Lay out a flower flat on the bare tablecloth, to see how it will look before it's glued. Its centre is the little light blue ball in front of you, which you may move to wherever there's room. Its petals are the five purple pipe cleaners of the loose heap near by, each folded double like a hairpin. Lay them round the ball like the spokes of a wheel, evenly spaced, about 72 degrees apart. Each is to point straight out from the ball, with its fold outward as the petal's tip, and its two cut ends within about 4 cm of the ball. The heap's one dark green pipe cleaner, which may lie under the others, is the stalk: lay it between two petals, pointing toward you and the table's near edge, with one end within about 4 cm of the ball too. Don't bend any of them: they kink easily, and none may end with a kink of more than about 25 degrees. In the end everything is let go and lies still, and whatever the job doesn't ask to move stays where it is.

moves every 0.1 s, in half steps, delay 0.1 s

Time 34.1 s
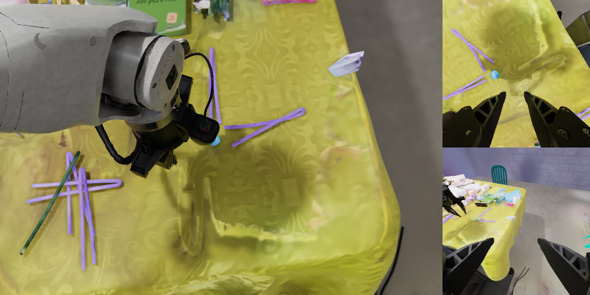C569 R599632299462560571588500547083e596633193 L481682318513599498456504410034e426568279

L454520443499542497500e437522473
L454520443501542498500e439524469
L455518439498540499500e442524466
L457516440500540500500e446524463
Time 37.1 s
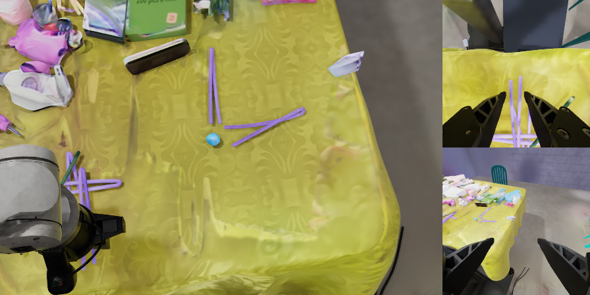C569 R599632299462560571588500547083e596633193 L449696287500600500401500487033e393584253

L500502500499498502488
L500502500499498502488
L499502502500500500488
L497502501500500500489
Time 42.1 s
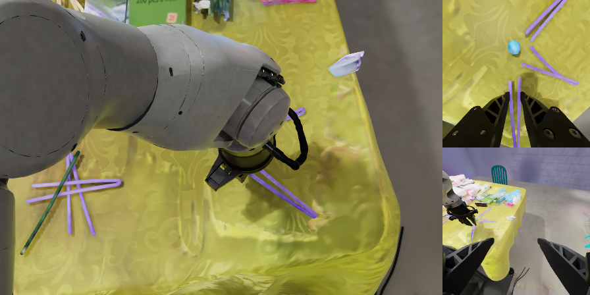C569 R599632299462560571588500547083e596633193 L510692315509599505570490571017e463566284

L472502511502524522500e527502496
L479500509504516517500e519500497
L489500506503508510500e512500498
L495498502e504500500
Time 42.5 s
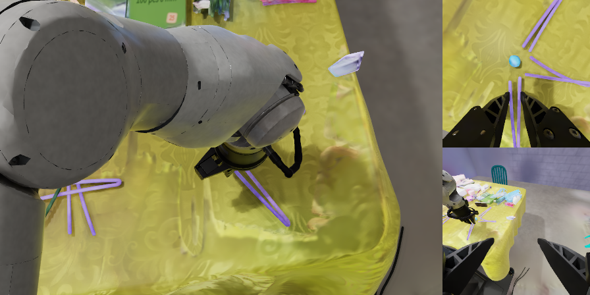C569 R599632299462560571588500547083e596633193 L505692316496600507580499559017e468566284

hold
hold
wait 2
L501512498
L502524501
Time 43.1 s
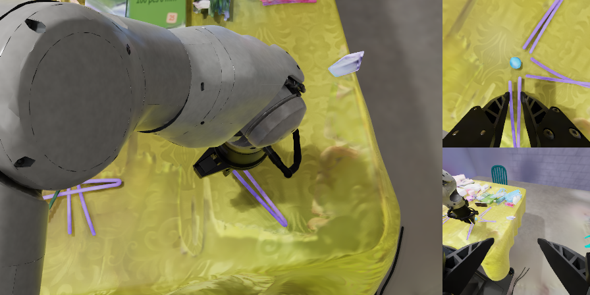C569 R599632299462560571588500547083e596633193 L504692317495600507581500559017e469567284

L503532499
L502518501e480528512
L500506500500500500514e477518508
L501502498498498499514
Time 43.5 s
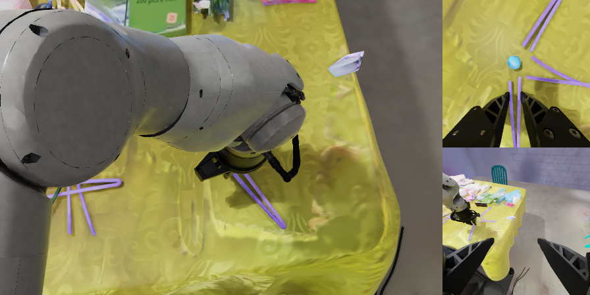C569 R599632299462560571588500547083e596633193 L504696317495600507581500558019e468571285

L503502499500500500510
hold
hold
hold
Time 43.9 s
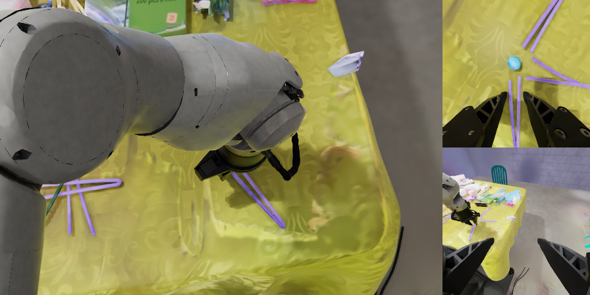C569 R599632299462560571588500547083e596633193 L504696317495600507581500559030e467571286

hold
L501492498
L501482496
L496462499
L491450501e469470496
L465436497500484500494e445456493
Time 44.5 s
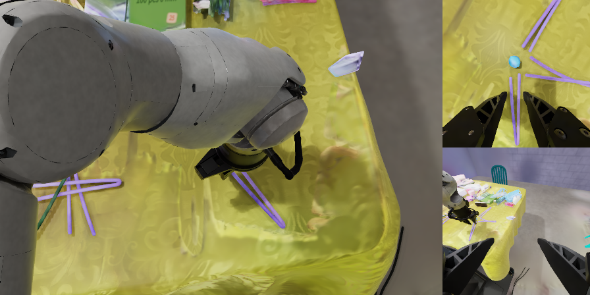C569 R599632299462560571588500547083e596633193 L504691316495600507581500558030e465567285

L441430487500468500494
L434442487500470500492
L446458485498478499495
L448466486497482501500
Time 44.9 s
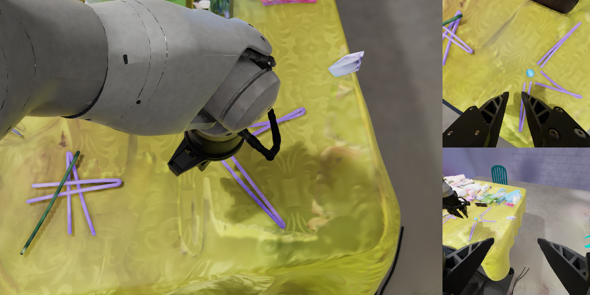C569 R599632299462560571588500547083e596633193 L494679315494600506569500572022e453558282

L446466489499482502500
L466480493500488500500
L488494497
hold
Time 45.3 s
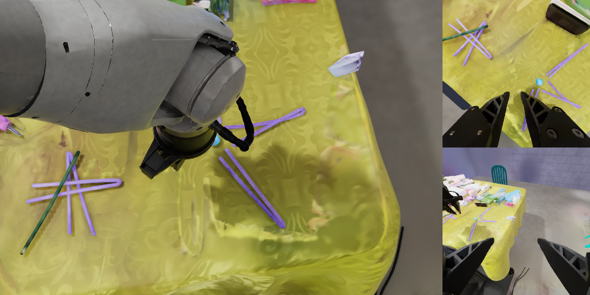C569 R599632299462560571588500547083e596633193 L486674313493600505562500579021e447553279

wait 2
L498500499e498498499
L494502498499490497500e494498498
L489506496498480493500e486498497
L479508498498470488500e476498495
L473510498497462486500e471498493
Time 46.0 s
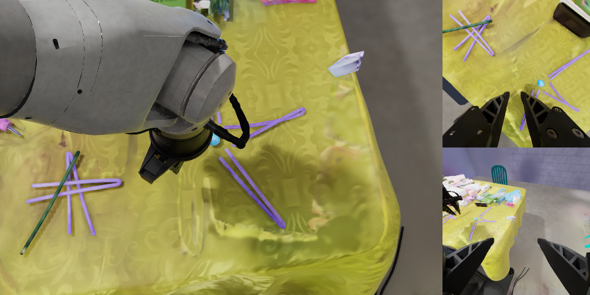C569 R599632299462560571588500547083e596633193 L485675313497600504553499585021e445553279

L468512500497454486500e467498491
L461512502499446487500e463498490
L451512504499440487500e459498488
L442514505498436488500e458500488
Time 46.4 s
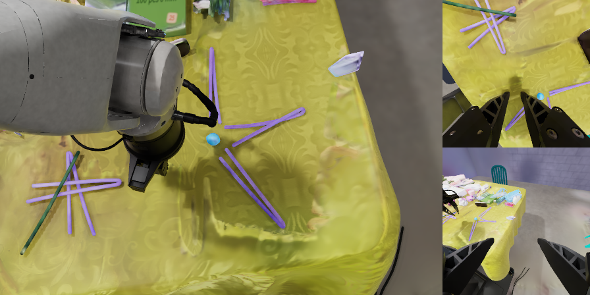C569 R599632299462560571588500547083e596633193 L478678313507600503519496598021e438553277

L431516505499432491500e456502485
L422518501498430495500e455502482
L414520494497430497500e455502482
L413522487496430500500e456504481
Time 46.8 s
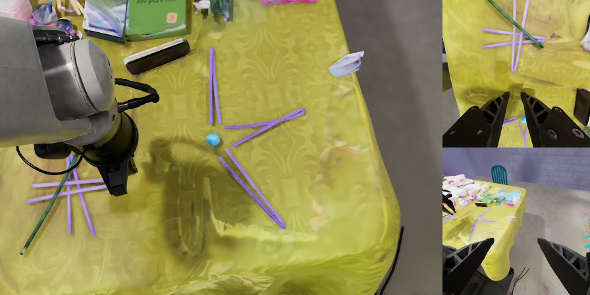C569 R599632299462560571588500547083e596633193 L464681314511599506469497595021e429553274

L408522477494432504500e459504479
L411522469494436504500e461504480
L417522461491440505500e463504479
L424520457491448507500e469504481
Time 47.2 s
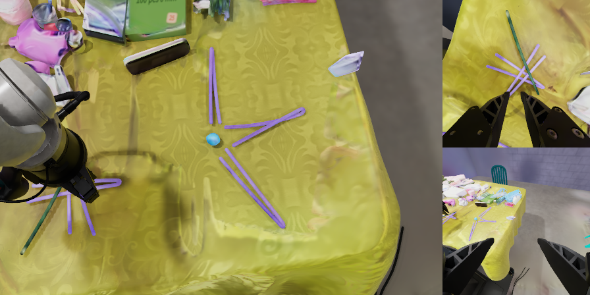C569 R599632299462560571588500547083e596633193 L446686309506600507428499569021e420554270

L437516458491456505500e474504483
L451512461491464505500e478504485
L465510469492474503500e485502490
L481506482496486500500e491502494
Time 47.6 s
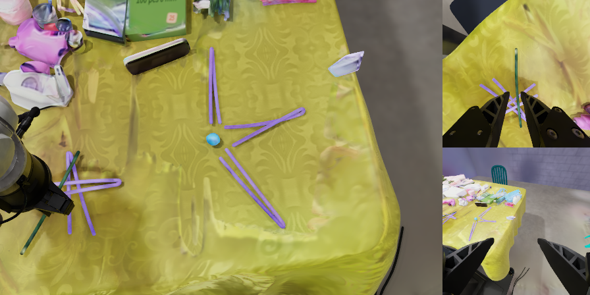C569 R599632299462560571588500547083e596633193 L434689301500600501410500544021e415555267

L490502492e497500497
hold
hold
hold
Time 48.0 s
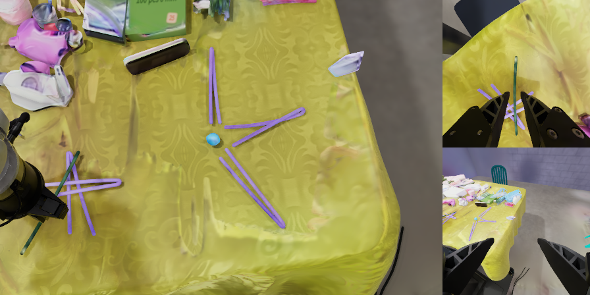C569 R599632299462560571588500547083e596633193 L432690299500600500409500541021e414556267

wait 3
L502504501
L504510501
L502522501
L499528502
L499520502
L499510502
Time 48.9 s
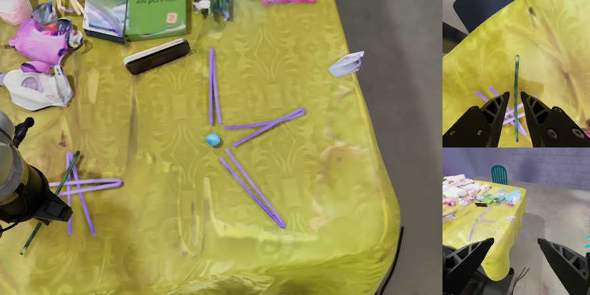C569 R599632299462560571588500547083e596633193 L433694299501600499408501540021e414558268

L499508504
L499506502501500503495
L499502502501500503495
L502500501500500500492
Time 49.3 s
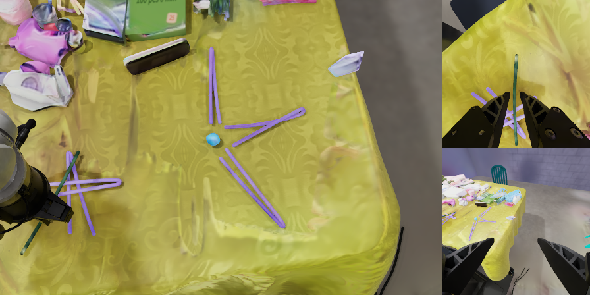C569 R599632299462560571588500547083e596633193 L432695299500600500408500540019e415559269

L502500501500500500493
L500502500500500500494
L500500500500500500495
L500500500500500500495
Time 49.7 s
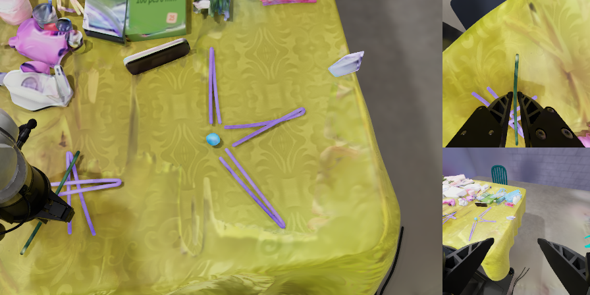C569 R599632299462560571588500547083e596633193 L433695299500600500408500540007e415559269

L500500500500500500496
hold
hold
hold
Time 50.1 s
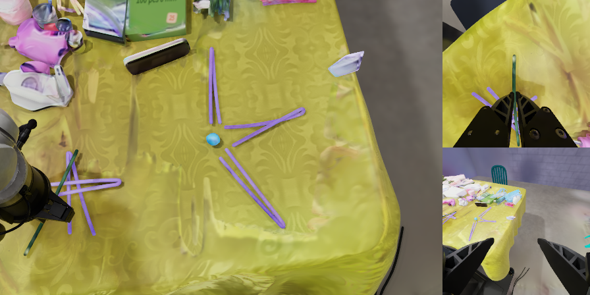C569 R599632299462560571588500547083e596633193 L433695299500600500408500540002e415559269

L500490500500500500506
L500480500
L502458501
L507444498
L533432498
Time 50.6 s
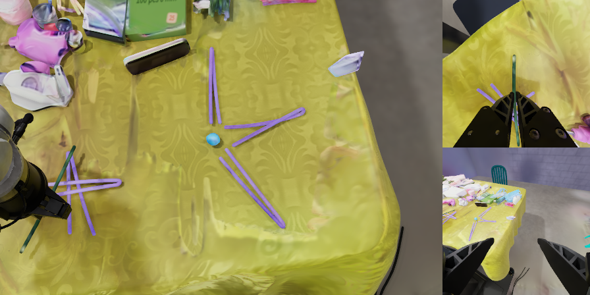C569 R599632299462560571588500547083e596633193 L433691299499600500409499540002e415556267

L559428493
L564442495
L555460496
L552468495
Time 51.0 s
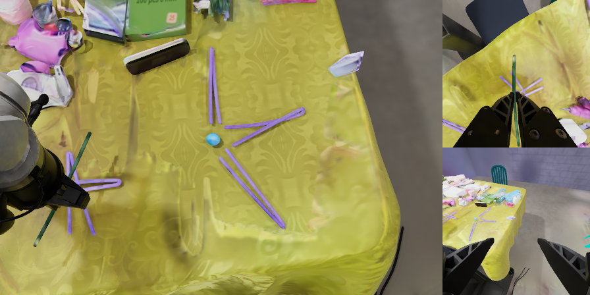C569 R599632299462560571588500547083e596633193 L443677299500600500408500540002e419546262

L552466495
L529480497
L509494499
hold
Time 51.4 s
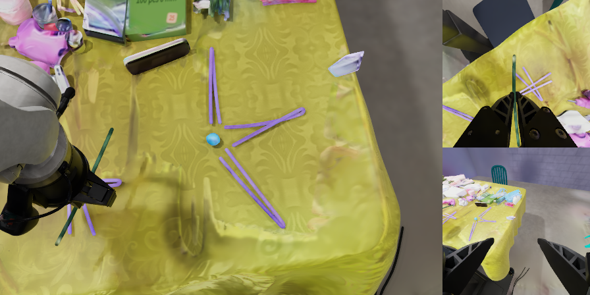C569 R599632299462560571588500547083e596633193 L451672298500600500408500540002e423542262

hold
L509504506e503504508
L537518521507496498500e513518527
L575538538512490496500e525538551
L609552541512482496500e536560568
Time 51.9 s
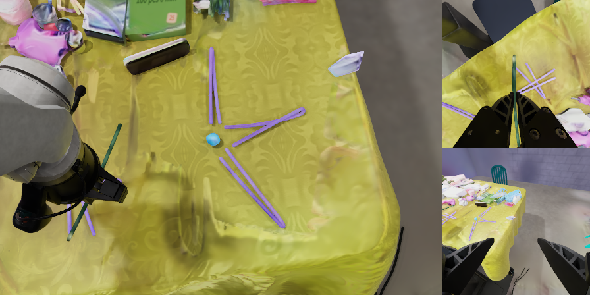C569 R599632299462560571588500547083e596633193 L456675301500600504407499538002e425545266

L630560525509474495500e544578573
L638562499502468494500e547588570
L633558469494464498500e547592561
L618546447487466499500e544588547
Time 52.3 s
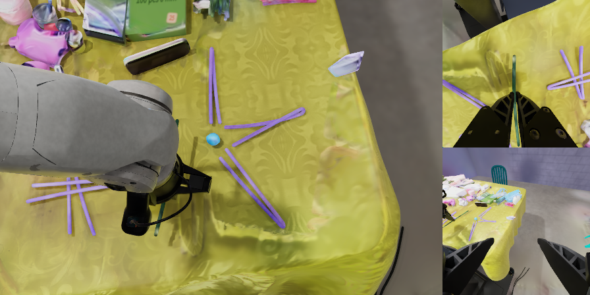C569 R599632299462560571588500547083e596633193 L478685305502600509402500521002e432558278

L590532441485472500500e534572533
L553518459489482500500e521546517
L522508483496494500500e509520506
L505502498
